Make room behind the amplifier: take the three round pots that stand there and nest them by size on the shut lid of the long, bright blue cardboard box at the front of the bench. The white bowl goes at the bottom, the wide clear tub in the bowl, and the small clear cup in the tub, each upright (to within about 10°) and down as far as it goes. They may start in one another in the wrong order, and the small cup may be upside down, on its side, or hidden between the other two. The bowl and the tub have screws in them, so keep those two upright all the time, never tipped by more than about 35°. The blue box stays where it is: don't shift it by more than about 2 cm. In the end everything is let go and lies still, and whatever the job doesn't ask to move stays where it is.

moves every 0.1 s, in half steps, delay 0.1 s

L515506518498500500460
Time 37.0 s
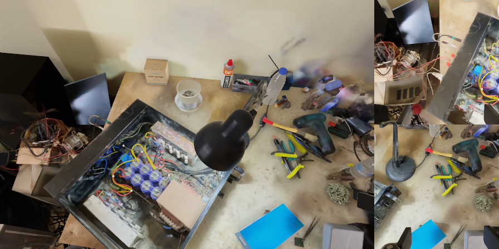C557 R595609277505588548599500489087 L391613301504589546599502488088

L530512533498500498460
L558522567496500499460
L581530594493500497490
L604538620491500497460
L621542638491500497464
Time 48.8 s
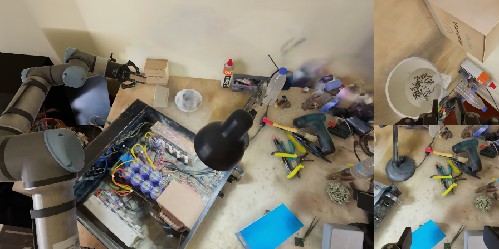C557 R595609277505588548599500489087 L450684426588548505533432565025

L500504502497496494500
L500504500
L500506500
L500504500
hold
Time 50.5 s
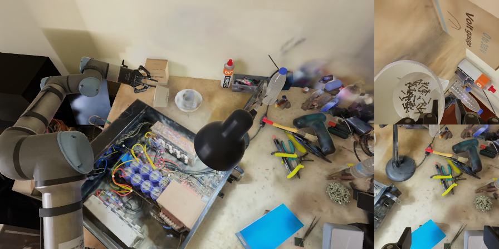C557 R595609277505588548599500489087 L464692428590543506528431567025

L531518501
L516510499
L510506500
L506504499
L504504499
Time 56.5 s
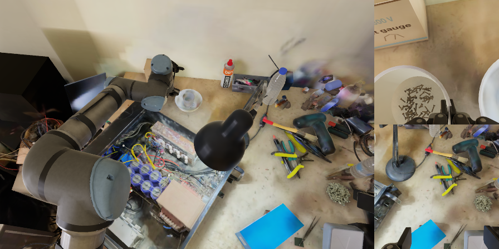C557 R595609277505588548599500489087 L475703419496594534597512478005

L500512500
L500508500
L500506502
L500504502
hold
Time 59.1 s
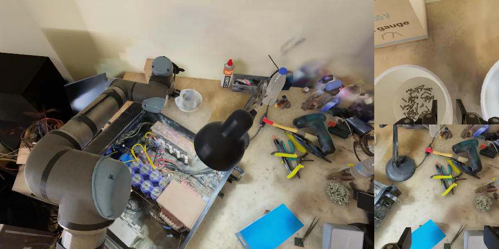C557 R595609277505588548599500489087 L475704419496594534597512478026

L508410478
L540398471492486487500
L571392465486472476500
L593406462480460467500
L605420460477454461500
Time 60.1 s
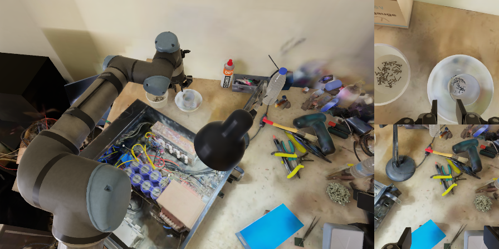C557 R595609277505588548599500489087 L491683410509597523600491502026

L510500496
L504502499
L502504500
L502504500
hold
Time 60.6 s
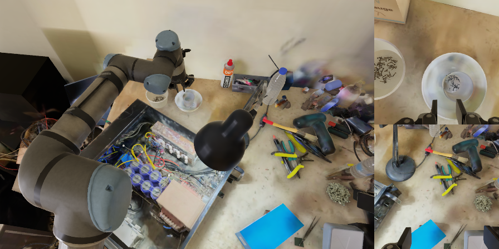C557 R595609277505588548599500489087 L493682409510597521599488505026

hold
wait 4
L501520504
L504540510
L509574517
L514602520
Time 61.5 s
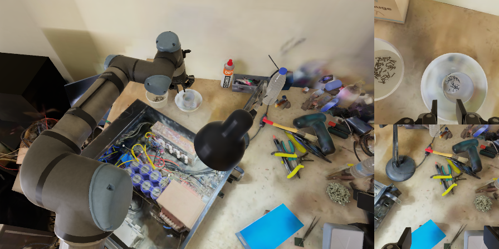C557 R595609277505588548599500489087 L494684410510597521599488505026

L514608522
L514604522
L511588518
L509572517
L506550511
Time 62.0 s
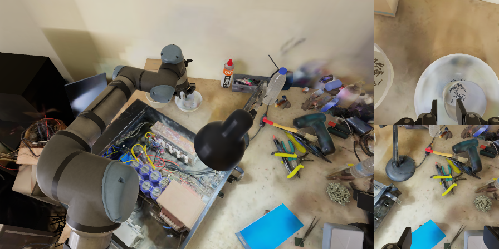C557 R595609277505588548599500489087 L495699413510597521599488505026

L503530508
L501516504
L500508502
hold
hold
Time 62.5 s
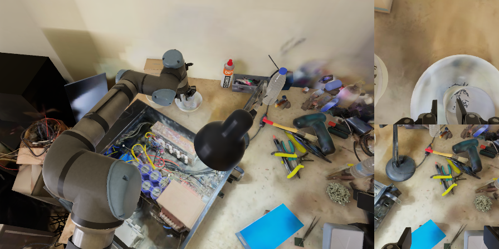C557 R595609277505588548599500489087 L496704414510597521599488505026

L500502500500500502474
L500500500500500502474
L500500500500500502474
hold
L500498500500500500486
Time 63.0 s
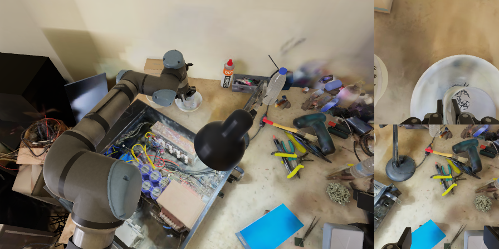C557 R595609277505588548599500489087 L496704414510597521599489505010

L500498500500500500494
L500498500500500500494
L500498500500500500494
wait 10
L500478500
L500454500
L494412501
L488376502
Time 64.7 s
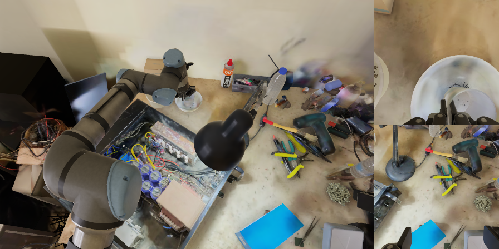C557 R595609277505588548599500489087 L496702414509597521599489505007

L445374511
L402384519498500500494
L358418526
L329448531
L317476533496500501494
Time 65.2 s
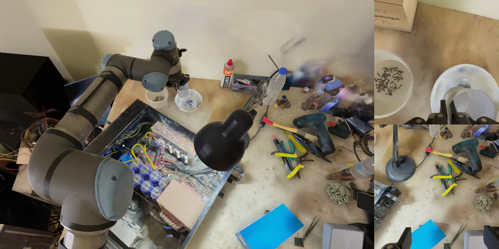C557 R595609277505588548599500489087 L486686416509597521599489505007

L313498532
L346534526
L382564520
L425590513
L457608507
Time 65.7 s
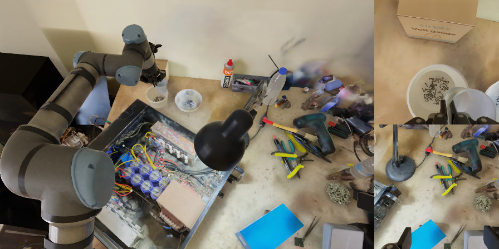C557 R595609277505588548599500489087 L462687421509598520599490505007

L476604502
L488596500
L494576499
L496560499
L498542498
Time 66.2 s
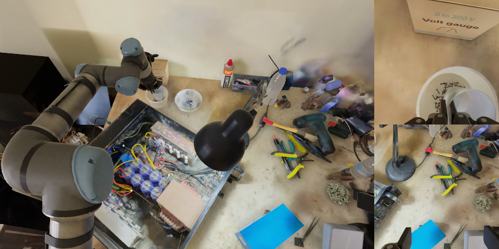C557 R595609277505588548599500489087 L458700421509598520599490505006

L498528498
L498518498
L498514498
L498510498
L500506498
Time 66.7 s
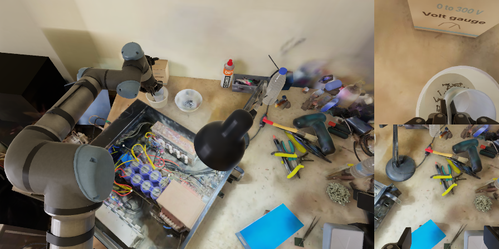C557 R595609277505588548599500489087 L458703421509598520599490505006

hold
hold
hold
hold
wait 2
L500496500500500500518
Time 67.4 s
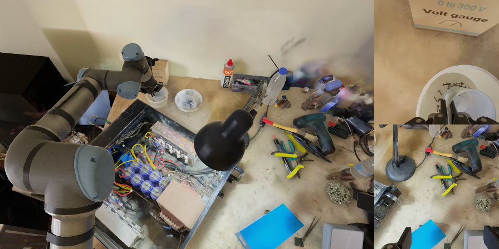C557 R595609277505588548599500489087 L458704421509598519599490505006

L500496500500500500518
L500496500500500500518
L500496502500500500518
L500496502500500500510
L500496502
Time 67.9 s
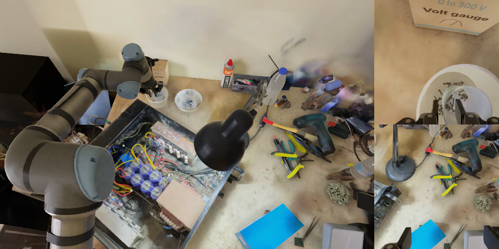C557 R595609277505588548599500489087 L458704421509598519599490505024

hold
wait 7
L497480496
L496458490
L502426487
L507398485500498498500
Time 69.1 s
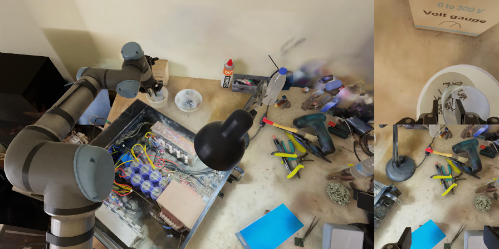C557 R595609277505588548599500489087 L458702421509598519599490505024

L550408461493482483500
L593420439486468468500
L621444423482456456500
L635468412479450451500
L619482423480456457500
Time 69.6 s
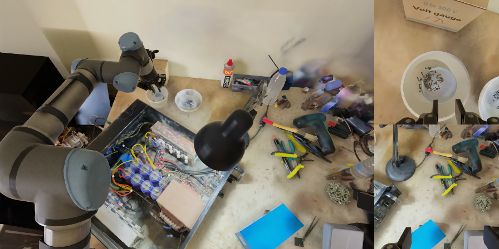C557 R595609277505588548599500489087 L467690415518597516596480517024

L601488436483462462500
L568492456490474475500
L542496473493484485500
L522496484497492492500
L511498492
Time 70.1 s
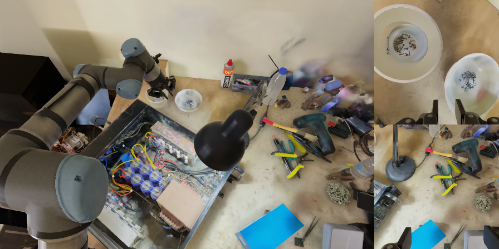C557 R595609277505588548599500489087 L480688406532594514587466535024

L505498495
L504498497
hold
hold
hold
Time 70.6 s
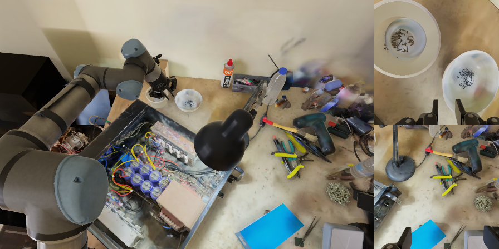C557 R595609277505588548599500489087 L481688405533594513586465536024

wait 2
L505520503500500500510
L511538506500500500510
L524570510500500500510
L533602515500500500510
L535606514
L535604514
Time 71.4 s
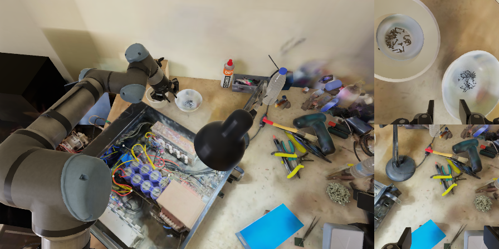C557 R595609277505588548599500489087 L484695406533594514586465536034

L529586513
L524574512
L516552509
L511534506
L505520503
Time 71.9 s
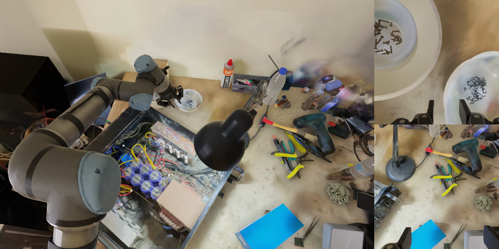C557 R595609277505588548599500489087 L488707408533593514586464536034

L502512502
L500506502
hold
hold
hold
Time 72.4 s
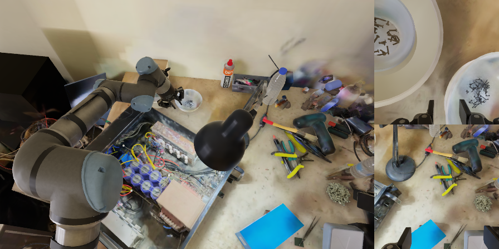C557 R595609277505588548599500489087 L489709408533593514586465536034

hold
hold
L500498498500500500466
L500498500500500500466
L500496500500500500466
hold
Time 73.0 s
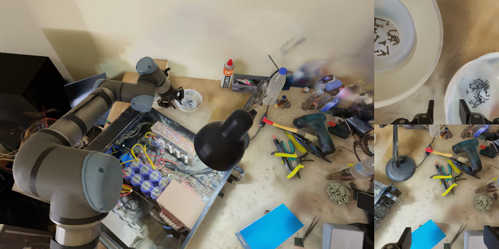C557 R595609277505588548599500489087 L489709408533594514586465536028

L500496500500500500479
L500498500500500500494
L500498500500500500495
L500498502500500500495
hold
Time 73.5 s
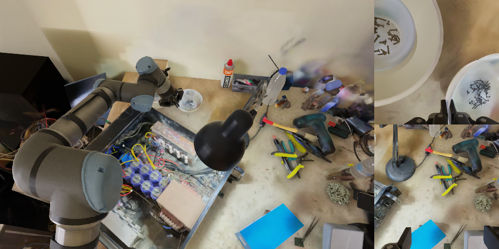C557 R595609277505588548599500489087 L489709408533594513586465536006

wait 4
L500504498
L500504498
L500480498
L497456496
L497410496
L496366499
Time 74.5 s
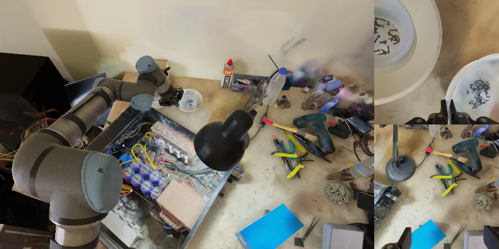C557 R595609277505588548599500489087 L488707408533594513586465536006

L496328499
L495306497
L494292491
L491286485
L487304447
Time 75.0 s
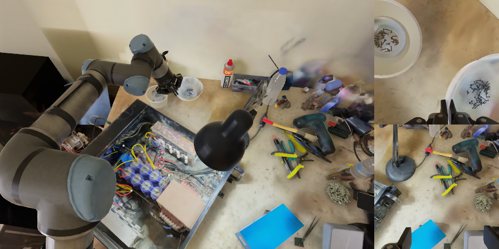C557 R595609277505588548599500489087 L488683408532594513586465536006

L483322412
L481374367
L479424331
L485462308
L493486294
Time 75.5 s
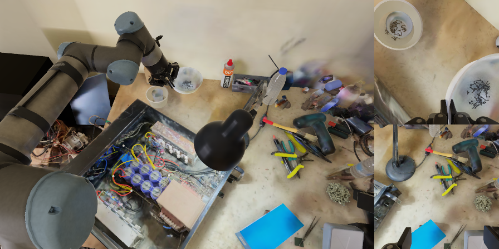C557 R595609277505588548599500489087 L485660394532594513586465536006

L500496287
L506500284
L512498283
L517498282
L521496281
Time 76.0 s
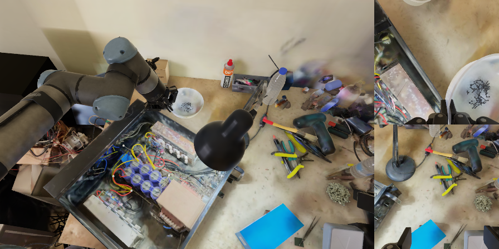C557 R595609277505588548599500489087 L485659362533594513586465536006

L524494283
L524494283
L526494283
L526494283
L526494285
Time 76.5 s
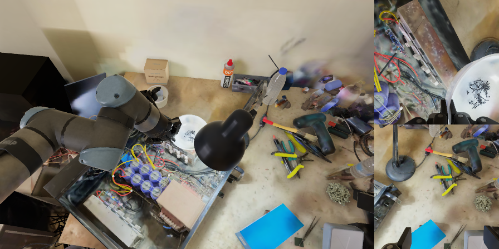C557 R595609277505588548599500489087 L489658330532594513586465536006

L526492285
L526492285
L535496287
L543498288
L565506300
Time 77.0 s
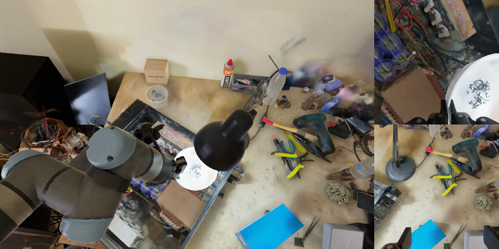C557 R595609277505588548599500489087 L493657298532594513586465536006

L585514309
L616524336
L643534362
L668542400
L685550430
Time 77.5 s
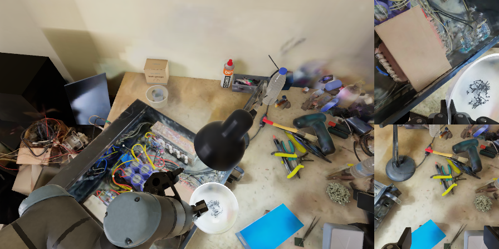C557 R595609277505588548599500489087 L508659271532594513586465536006

L698552458
L702558473
L696568485
L687576490
L661590493
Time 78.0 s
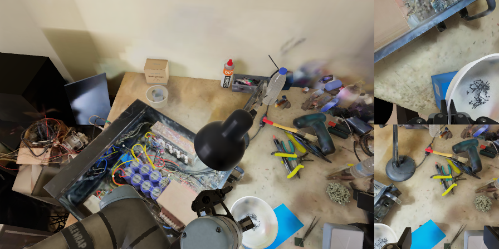C557 R595609277505588548599500489087 L536668265532594513586465536006

L637600495
L605594496
L581584498
L553560499
L532538499
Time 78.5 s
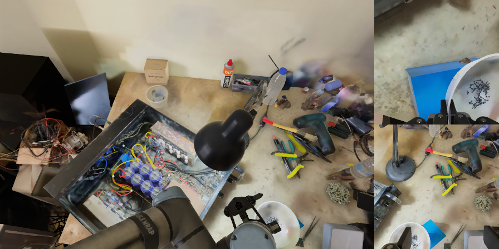C557 R595609277505588548599500489087 L556681264532594513586465536006

L518520499
L508508499
L504502499
hold
hold
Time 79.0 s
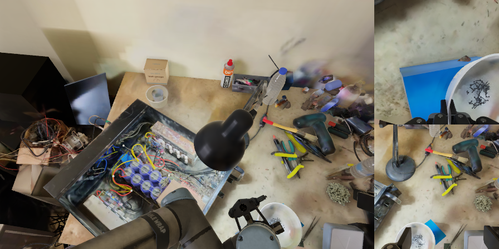C557 R595609277505588548599500489087 L559685264532594514586465536006

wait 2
L500508500
L500518500
L500526500
L500534500
L498528500
L498522500
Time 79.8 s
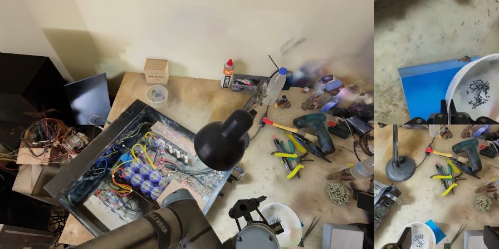C557 R595609277505588548599500489087 L559687264533593514586464536006

L498514498
L498510498
L498506498
L498506498
L498504498
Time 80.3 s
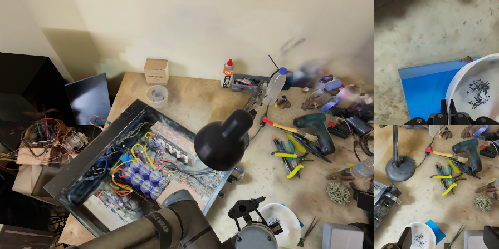C557 R595609277505588548599500489087 L559689264533593514586464536006

L498504498
hold
hold
hold
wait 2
L500498502500500498519
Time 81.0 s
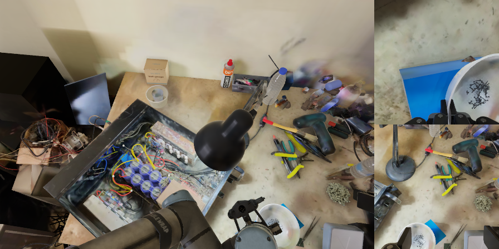C557 R595609277505588548599500489087 L559689264532594514586465536006

L500498502500500498519
L500498502500500500519
L500498502500500500519
L493476497500500500510
L485456494
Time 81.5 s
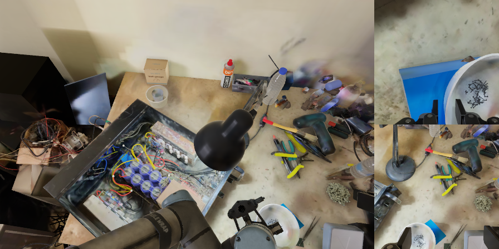C557 R595609277505588548599500489087 L559689264533593513586464536025

L483416493
L483384493
L442376496502506502500
L402376498507510505500
L356406500509516507500
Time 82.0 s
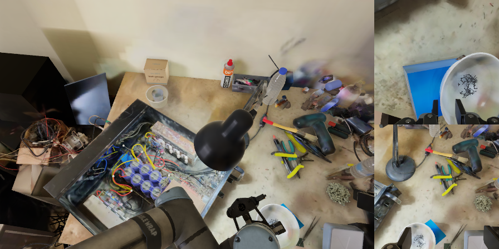C557 R595609277505588548599500489087 L556677263533593514586464536024

L321436500510520510500
L300460508512522510500
L289476512512524512500
L291484534512526512500
L294488553512526512500
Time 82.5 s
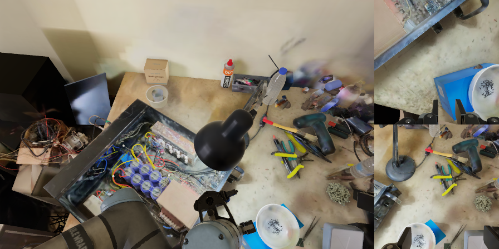C557 R595609277505588548599500489087 L530666265530594516591467525024

L307492584510524510500
L320492608510522510500
L340494635510520509500
L356494655508518509500
L375494672507516507500
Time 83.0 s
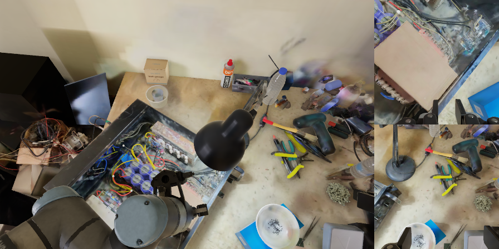C557 R595609277505588548599500489087 L501665278527595518595471511024

L387494684507514507500
L397492694507514507500
L402494697507514507500
L404494699505514507500
L407496701505514505500
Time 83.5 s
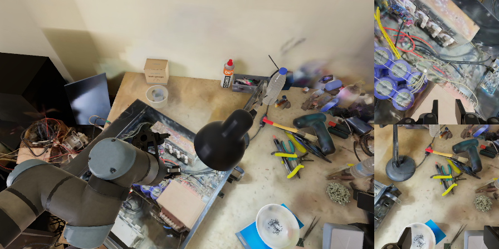C557 R595609277505588548599500489087 L485664306525595519597474503024

L407496701505514505500
L408496700507514505500
L409496702507514507500
L409498702507514507500
L411498702507516507500
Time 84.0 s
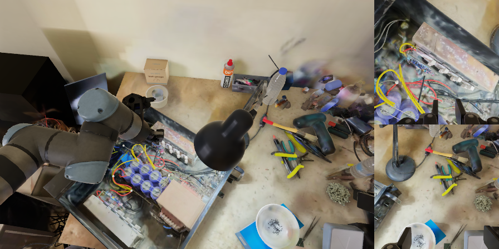C557 R595609277505588548599500489087 L471663336524595521597477495024

L411500702507516507500
L413500704508518509500
L413500704510518509500
L413502706510520509500
L415502705510520510500
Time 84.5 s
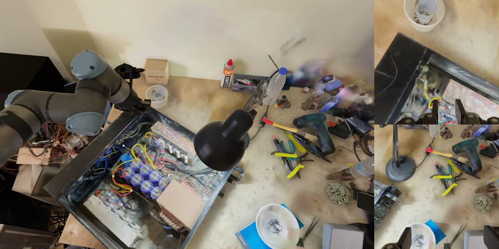C557 R595609277505588548599500489087 L458663367522595523597481486024

L417508705510522510500
L421514704510522510500
L440544697510520509500
L457574690507516507500
L483604663505512505500
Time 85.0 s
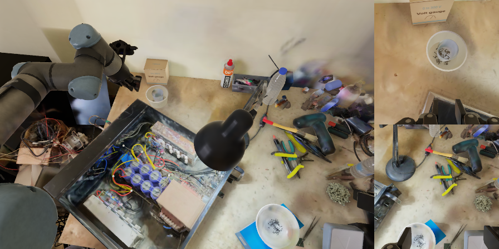C557 R595609277505588548599500489087 L446664397520595526596487474024

L505624637503508504500
L516618603
L519602576
L518572548
L513546528
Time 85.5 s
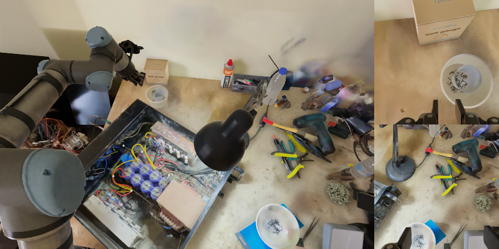C557 R595609277505588548599500489087 L446680417519595526595489470024

L509526515
L505512507
L503506504
hold
hold
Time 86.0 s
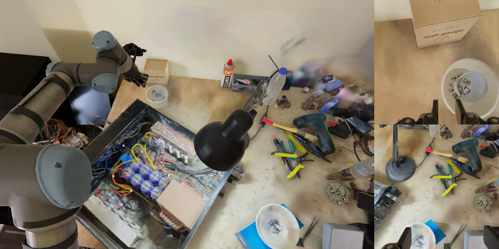C557 R595609277505588548599500489087 L447685420519595526595489470024

L498496498
L498496498
L498496498
L498496498
L500496498
L500496498
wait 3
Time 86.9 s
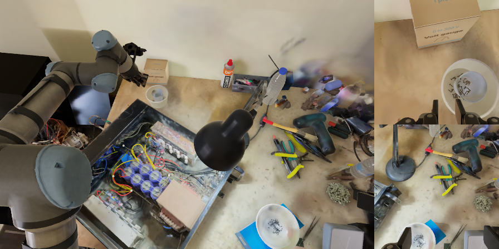C557 R595609277505588548599500489087 L447684420519595526595489470024

hold
L501522506
L504540510
L507574519
L511604527
L515608528
L517604528
L517586526
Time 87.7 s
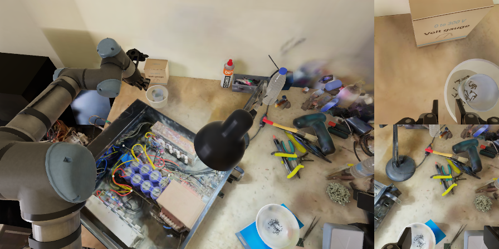C557 R595609277505588548599500489087 L448695422519595526595489470024

L514572522
L511550516
L508532511
L505520507
L503510504
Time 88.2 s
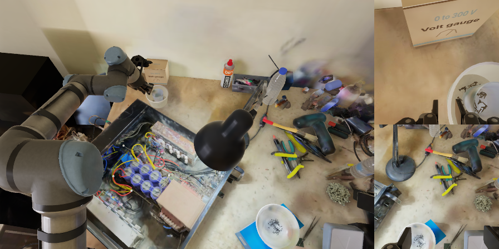C557 R595609277505588548599500489087 L450705425519595526595489470024

L503506504
L502504502
L502504502
L504502501500498500476
L504502501500498500476
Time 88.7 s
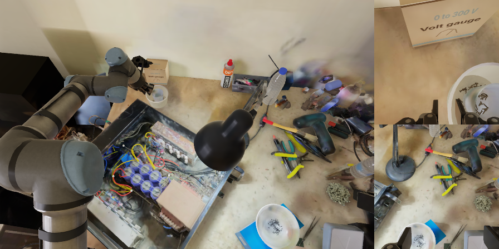C557 R595609277505588548599500489087 L450706425519595526595489470024

L504500501500500500476
hold
L502498500500500500488
L500500498500500500493
L500500498500500500494
